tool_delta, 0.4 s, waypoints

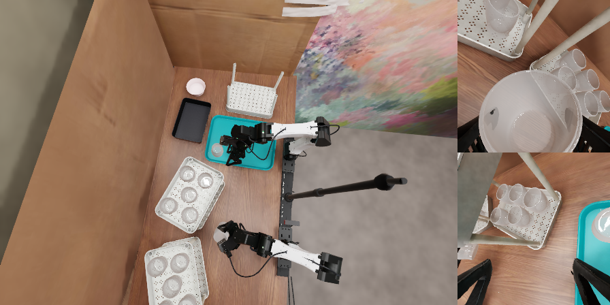R 2 1084 275, -60 69 -41, 3 53 85, 82. L -27 1153 -84, -76 65 9, -33 -50 80, 70. Camera 1310, 0 96 27, 100 0 0

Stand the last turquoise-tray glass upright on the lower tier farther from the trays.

R531581524455465486500 L555383521543540525482
